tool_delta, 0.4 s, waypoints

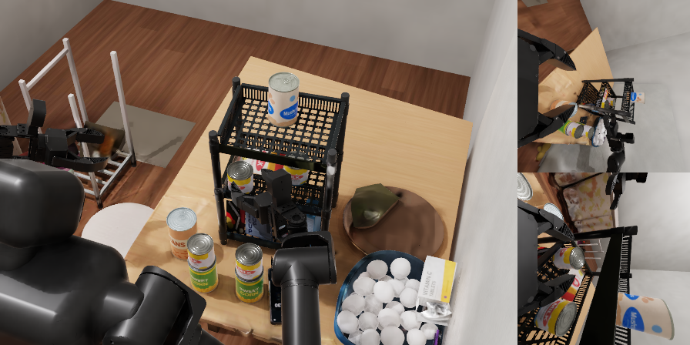R -28 1075 983, -49 18 85, 87 0 50, 75. L -372 1032 1037, 90 35 27, 29 0 -96, 76. Camera 1337, 0 73 68, 100 0 0

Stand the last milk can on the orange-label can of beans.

R487501539500501500499 L500500500500500500501
